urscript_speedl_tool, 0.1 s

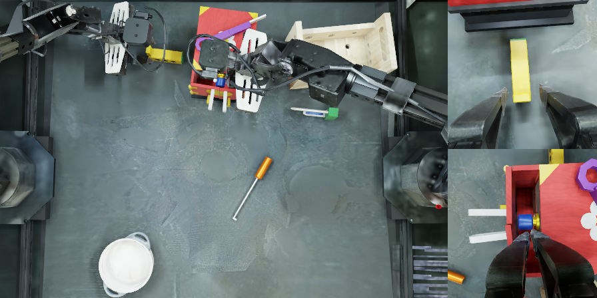R 25 816 194, -46 89 5, 13 1 99, 0. L -154 907 280, 61 79 -7, -12 0 -99, 35. Camera 952, 2 100 7, 100 -2 0

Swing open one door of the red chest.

speedl(in_tool([0.001, -0.004, 0.001, 0.00, 0.00, 0.00]), a=5) # right
rq_move(255) # right
speedl(in_tool([0.000, 0.000, 0.000, 0.00, 0.00, 0.00]), a=5) # left
rq_move(103) # left
